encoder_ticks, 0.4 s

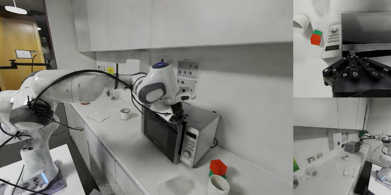R joints 90 -44 -111 -79 -31 124 -17, 614 -491 256, 49 -5 -87, 15 99 2, 0. Camera 97 -789 571, 64 71 -31, 75 -66 3
3072,1548,785,1147,1700,3464,1857,0

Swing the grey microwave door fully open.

2919,1633,863,959,1709,3493,1896,0
